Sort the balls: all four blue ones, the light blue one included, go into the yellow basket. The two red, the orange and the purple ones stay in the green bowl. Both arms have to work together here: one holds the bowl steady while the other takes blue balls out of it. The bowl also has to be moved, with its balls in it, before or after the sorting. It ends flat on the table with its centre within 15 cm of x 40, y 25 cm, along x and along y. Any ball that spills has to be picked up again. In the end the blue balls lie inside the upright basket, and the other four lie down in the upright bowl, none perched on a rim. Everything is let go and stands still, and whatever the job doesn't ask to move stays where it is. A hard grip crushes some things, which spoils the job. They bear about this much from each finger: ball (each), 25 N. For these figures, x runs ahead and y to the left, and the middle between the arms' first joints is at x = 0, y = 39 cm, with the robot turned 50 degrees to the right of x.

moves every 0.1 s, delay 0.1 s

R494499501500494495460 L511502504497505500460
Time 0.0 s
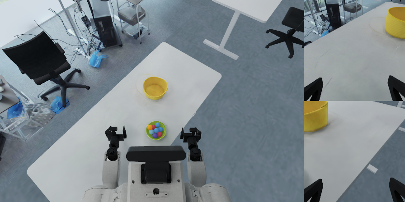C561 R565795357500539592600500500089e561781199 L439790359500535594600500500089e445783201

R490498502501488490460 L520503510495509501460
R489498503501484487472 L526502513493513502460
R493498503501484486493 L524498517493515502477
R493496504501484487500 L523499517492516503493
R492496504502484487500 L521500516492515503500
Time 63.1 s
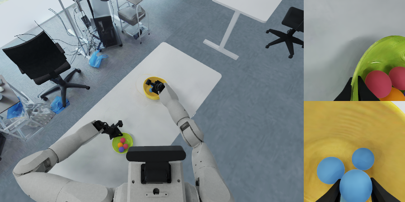C561 R505816458473579556546460579038e556754326 L444819352562579497534470411007e355724275

R495500503 L501503497
R495497502 L502501497
R496496502 L502500498
R496496502 L502500498
R497497502 L502500498
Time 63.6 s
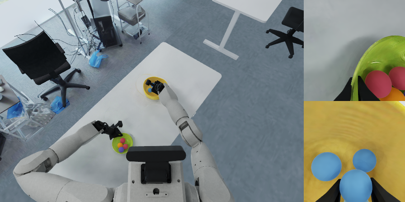C561 R504817458473578556546459579038e554753327 L443820352562579496534469411007e355724275

R498499501 L502500499
hold
hold
hold
hold
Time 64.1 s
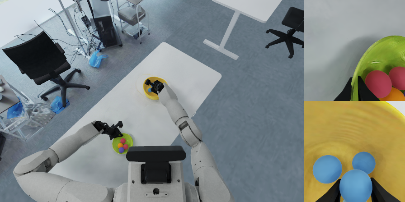C561 R504817458473578556546459579038e554753327 L444820351562578496533469411007e356724275

hold
R500498499500500500514 L500500500500500500518
R500496499500500500509 L500500500500500500518
R503483494 L498495501500500500514
R506472490 L496490502
R510466489 L493485504
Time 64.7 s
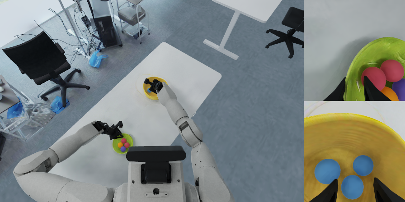C561 R500810457471577557545459579048e556753326 L444820351563578495533468411023e355724275

R515471488 L489483505
R514472488 L490481506
R511464483 L485473507
R511454479 L480466506
R512455476 L474461507
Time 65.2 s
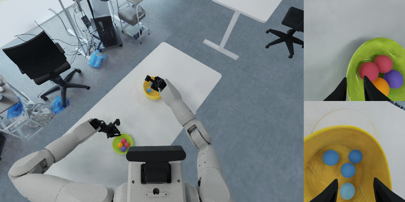C561 R504792451471578556546460579047e568756324 L440811352563577494533467411023e353720273

R514462475 L471462508
R510483483 L478474505
R507498493e503506494 L487486502
R506506498e496506495 L493493500
R499507496 L497494500
